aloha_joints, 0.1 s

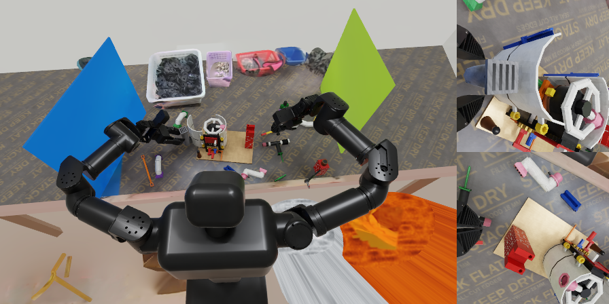R joints 57 -112 -62 -102 -27 0 70, 480 -253 225, 13 40 -91, 88 38 29, 0. L joints -86 64 -91 -98 59 31 -36, 534 197 103, 29 -64 -71, -91 -42 1, 45. Camera -167 -34 1178, 49 0 -87, -3 -100 -1
[-1.500, 1.119, -1.589, -1.709, 1.031, 0.543, -0.634, 0.48, 0.991, -1.956, -1.089, -1.772, -0.476, 0.006, 1.214, 0.00]

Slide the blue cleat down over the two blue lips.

[-1.516, 1.145, -1.584, -1.725, 1.030, 0.551, -0.648, 0.48, 0.983, -1.962, -1.085, -1.843, -0.478, 0.121, 1.183, 0.29]
